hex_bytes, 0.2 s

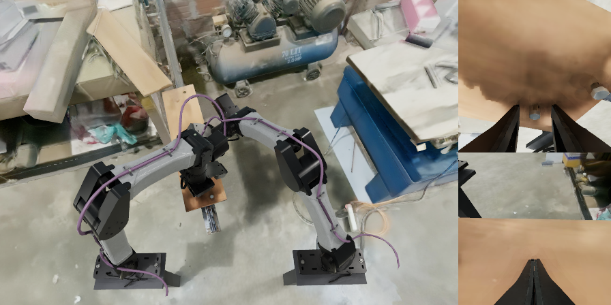R -133 811 451, -82 52 -25, -30 -1 95, 0. L -120 810 302, -12 99 -10, 58 -1 -82, 30. Camera 1625, -2 88 47, 100 2 0

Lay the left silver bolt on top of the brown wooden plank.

80080080080E8017F5FFF8058078057FC7FC809FFF
